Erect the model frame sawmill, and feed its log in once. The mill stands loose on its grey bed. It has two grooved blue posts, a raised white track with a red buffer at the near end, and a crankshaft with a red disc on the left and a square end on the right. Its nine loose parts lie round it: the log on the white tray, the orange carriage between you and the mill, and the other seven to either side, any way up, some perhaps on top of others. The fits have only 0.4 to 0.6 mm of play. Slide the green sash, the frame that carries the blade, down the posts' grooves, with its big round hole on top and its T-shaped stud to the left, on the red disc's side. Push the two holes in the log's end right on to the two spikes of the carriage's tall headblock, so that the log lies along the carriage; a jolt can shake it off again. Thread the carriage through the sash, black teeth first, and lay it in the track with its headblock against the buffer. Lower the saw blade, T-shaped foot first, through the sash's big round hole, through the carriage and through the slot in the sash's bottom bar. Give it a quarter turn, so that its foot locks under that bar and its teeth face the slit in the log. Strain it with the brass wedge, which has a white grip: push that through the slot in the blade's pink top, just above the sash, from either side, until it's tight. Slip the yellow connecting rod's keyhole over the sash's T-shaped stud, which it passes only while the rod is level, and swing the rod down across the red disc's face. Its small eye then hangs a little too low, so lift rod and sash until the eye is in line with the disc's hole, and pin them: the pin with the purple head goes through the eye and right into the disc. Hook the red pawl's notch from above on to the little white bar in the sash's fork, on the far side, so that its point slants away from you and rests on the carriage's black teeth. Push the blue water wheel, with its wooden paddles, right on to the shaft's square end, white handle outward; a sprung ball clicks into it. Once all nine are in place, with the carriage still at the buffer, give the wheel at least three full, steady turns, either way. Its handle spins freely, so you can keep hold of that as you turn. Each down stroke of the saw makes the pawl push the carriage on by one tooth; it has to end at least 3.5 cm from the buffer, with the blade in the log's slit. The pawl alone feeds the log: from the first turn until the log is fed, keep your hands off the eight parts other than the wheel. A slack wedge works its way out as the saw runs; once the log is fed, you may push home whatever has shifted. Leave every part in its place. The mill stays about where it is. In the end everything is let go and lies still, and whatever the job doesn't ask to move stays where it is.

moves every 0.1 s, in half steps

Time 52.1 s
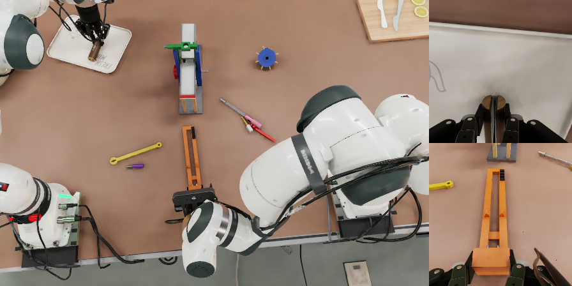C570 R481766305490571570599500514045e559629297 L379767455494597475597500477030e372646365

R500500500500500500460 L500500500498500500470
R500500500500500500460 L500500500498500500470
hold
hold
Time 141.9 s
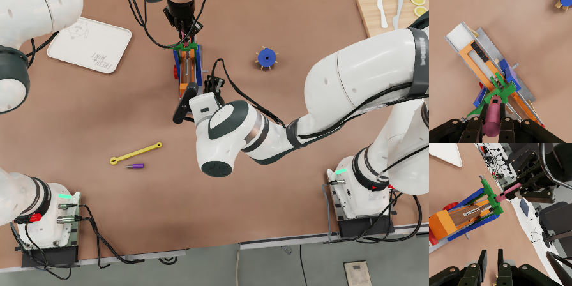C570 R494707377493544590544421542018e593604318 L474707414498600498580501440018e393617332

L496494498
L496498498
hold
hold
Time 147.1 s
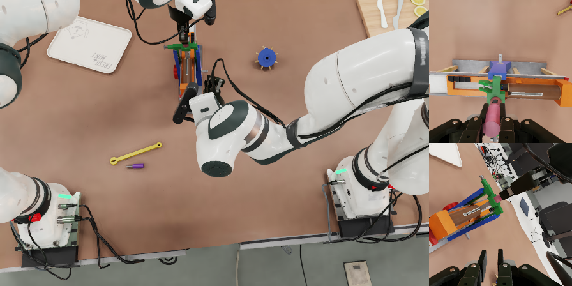C570 R494707377493544590544421542018e593604318 L474711414497600501505501400018e390617333

L496502496500506498490
L496496498500506498490
L496490498500506498490
L496488498500506498490
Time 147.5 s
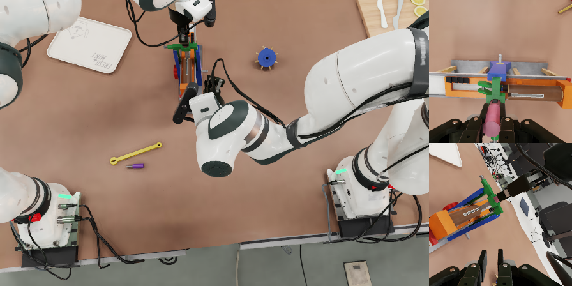C570 R494707377493544590544421542018e593604318 L474712414497600501504501400018e390617333

L496488498500506498490
L496488496500506498490
L496488496
L496488496
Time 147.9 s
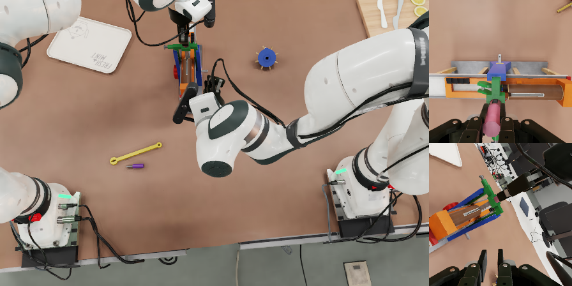C570 R494707377493544590544421542018e593604318 L474712414497600501502501400018e390617333

L496488496
L496490496
L496492496
L498496496
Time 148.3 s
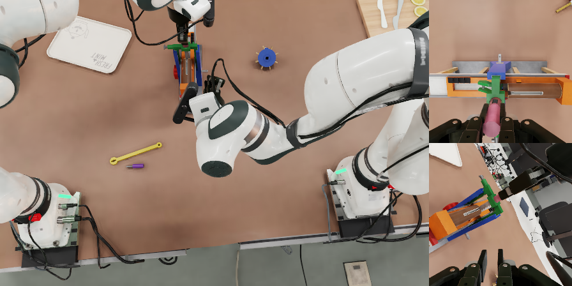C570 R494707377493544590544421542018e593604318 L474711414497600502501502400018e389616333

hold
hold
L498504498
L498504498
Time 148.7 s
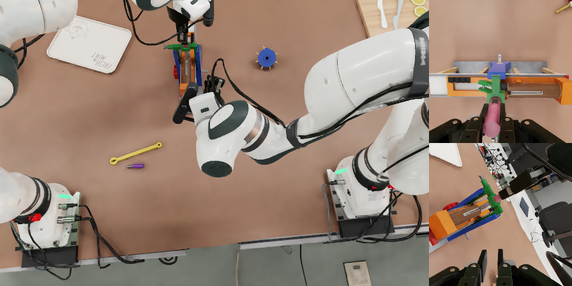C570 R494707377493544590544421542018e593604318 L474710414498600502502502400018e389616332

L498504498
L498504498
L498504498
L498504498
L500504498
L500504498
L500504498
L500504498
L500504498
L500504498
hold
L498506498
L498506498
L498510498
L498514498
L498516498
L498518498
L498518498
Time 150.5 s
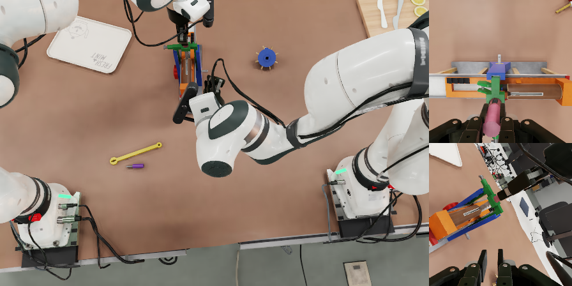C570 R494707377493544590544421542018e593604318 L474712414498600501502501400018e389616333

L498518498
L498514498
L498508498
L498506498
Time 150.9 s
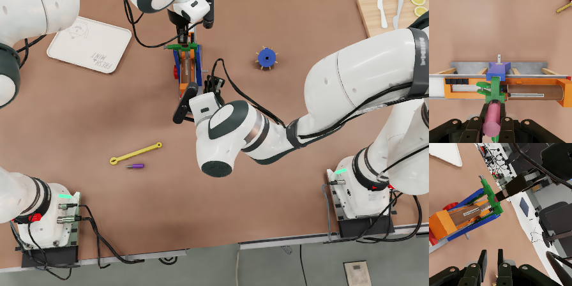C570 R494707377493544590544421542018e593604318 L474713414498600501502501400018e389616333

L498506498
L498506498
L498506498
L498506498
L498506498
L498504498500516500490
L500502500500532500490
L500502500500546500490
L500502500500552500490
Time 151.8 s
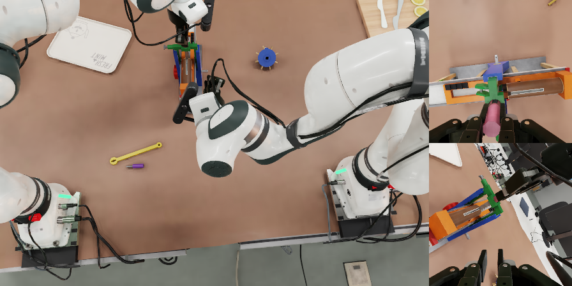C570 R494707377493544590544421542018e593604318 L474713414498600501489501401018e389616333

L500502500500554500490
L500502498500554500490
L500502498502554500490
L500502498502554500490
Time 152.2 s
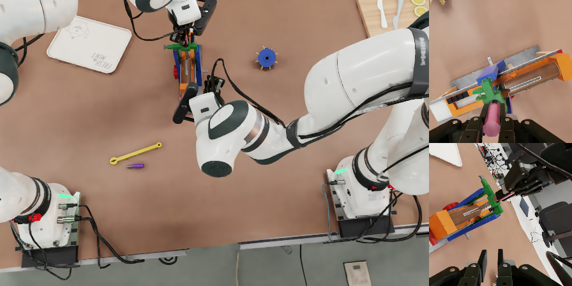C570 R494707377493544590544421542018e593604318 L474713414499600500460500409018e388616334

L500502498504556500490
L500502498504556500490
L500502500504556500490
L500502500506556501490
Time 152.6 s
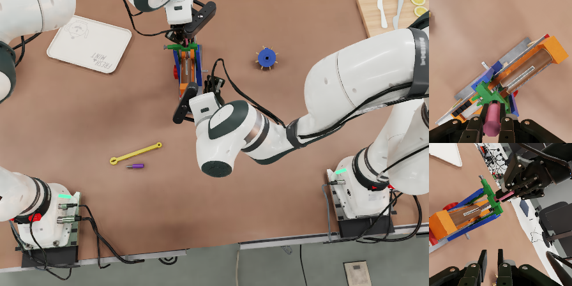C570 R494707377493544590544421542018e593604318 L474713414500600499438500421018e388616334

L500502500506556501490
L500502500506556503490
L500502500506556503490
L500502500506558503490
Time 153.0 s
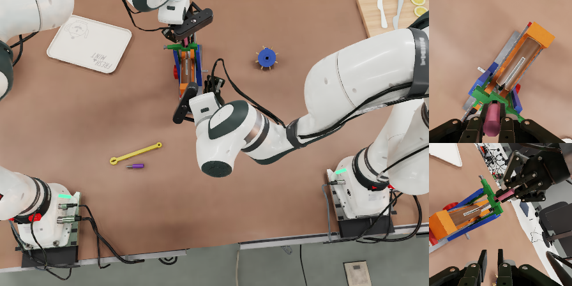C570 R494707377493544590544421542018e593604318 L474713414501600499419500441018e387616335

L500502500506558501490
L502502500506558501490
L502502500504556500490
L502502500506556501490
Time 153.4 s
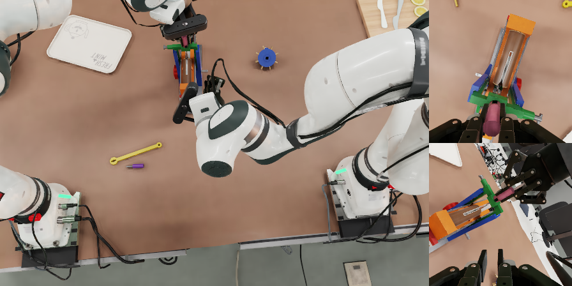C570 R494707377493544590544421542018e593604318 L474713414502600500404501470018e385616335

L502502498506556503490
L504502498506556503490
L504502498504540502490
L504502498504524500490
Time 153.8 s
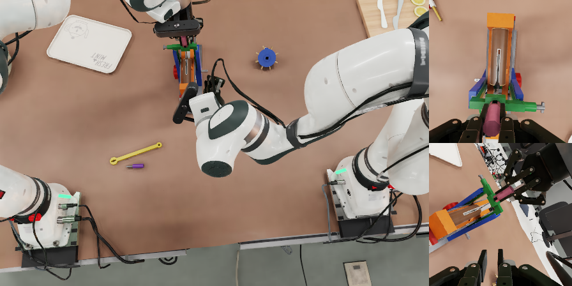C570 R494707377493544590544421542018e593604318 L474713414502600500400502494018e384616336

L504502498504512500490
L504502498504506502490
L504502498504504502490
L504502498
L504502498
L504502498
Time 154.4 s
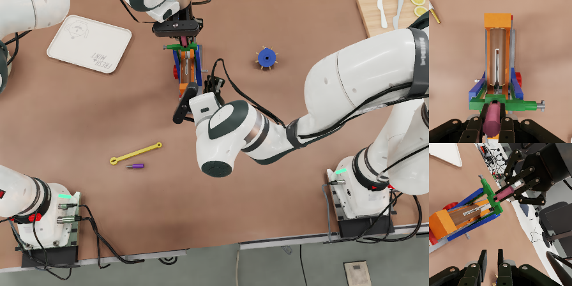C570 R494707377493544590544421542018e593604318 L474713414502600500400502497018e384616336

L504502498504504502514
L504502498504504502514
L504502498504504502514
L504500502504502502506
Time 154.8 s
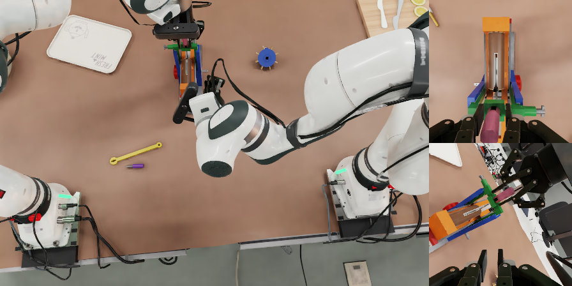C570 R494707377493544590544421542018e593604318 L474714412501600499400501498032e384616336

L503494512
L503490516
L503492516
L505492512
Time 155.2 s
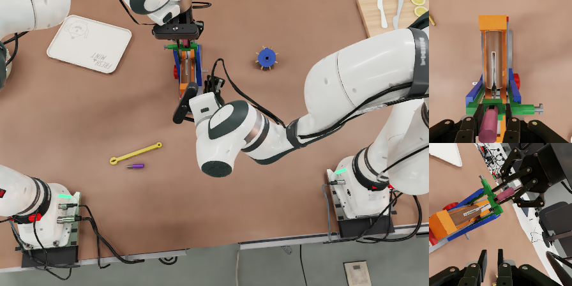C570 R494707377493544590544421542018e593604318 L473714413500600501400500499032e384616336

L507494509
L508496505
L508498503
L506502503
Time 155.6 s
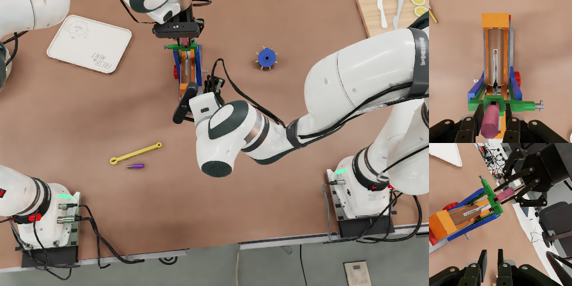C570 R494707377493544590544421542018e593604318 L474713414501600501400501498032e384616336

L504502502
R510512497488508503540 L504504500
R520522496473514506540 L502504500
R535536493461520509540
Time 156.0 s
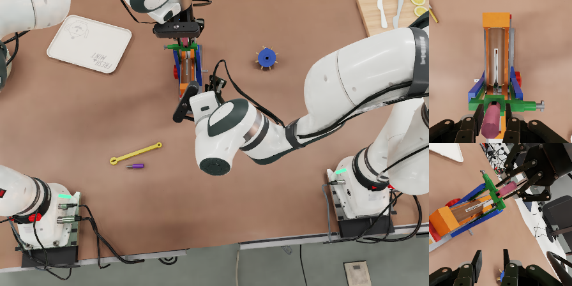C570 R496710376497550587547424545038e593604319 L474713414501600501400501498032e384616336

R543540494455522508529
R553540495455522508515
R557538493455522510500
R563540492455520510500 L500478500
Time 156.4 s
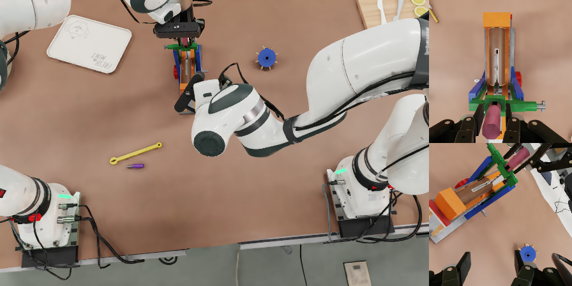C570 R500718375504568573556438554061e595603320 L474713414501600501400501498032e384616336

R569544488453520510500 L500456500
R575546487453520510500 L496432500502502504500
R575546487453520510500 L491414493501504508500
R573548486455522512500 L485400487506506519500
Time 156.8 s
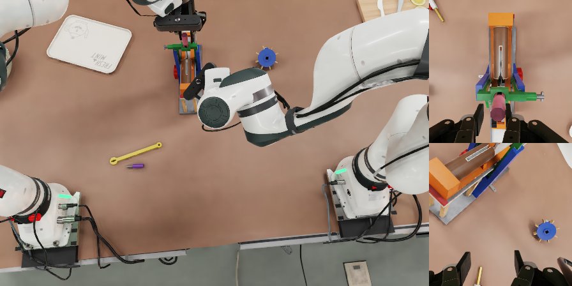C570 R508726374509583554565454560061e598602321 L475706416500600503400500498032e385616336

R572548484455522512500 L482392482510510527500
R557532487469514509500 L484420480508508525500
R555532487469514509500 L486422475511508529500
R556536483465516511500 L485424471515510533500
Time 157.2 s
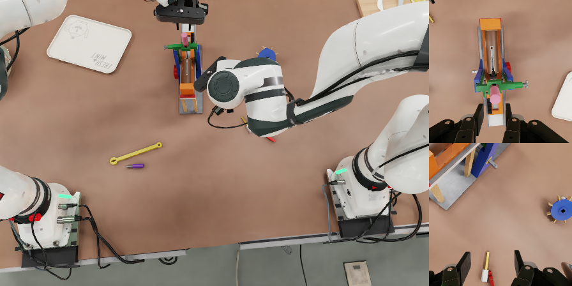C570 R514732373510591540572466560061e600602323 L475694414490599508401490502032e387615333

R560544481459520510500 L480422458521512538500
R562550485457520512500 L483418444525514538500
R557552487457522512500 L480430430529516537500
R551556487457522512500 L475438419531518535500
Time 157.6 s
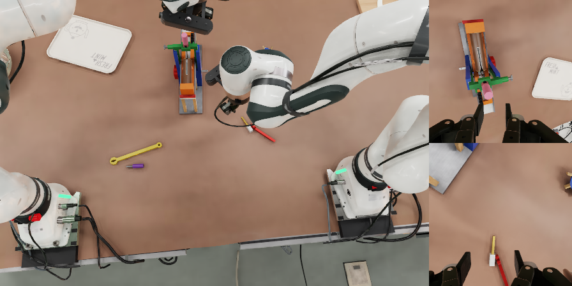C570 R521741371509599514581484557061e601602325 L475682407472593524405470507032e391614327

R541564488457522510500 L466454409535518533500
R531570489459520510500 L457470400537520531500
R521556494473514508500 L449486393540520530500
R514538497486508505500 L445496391540522528500
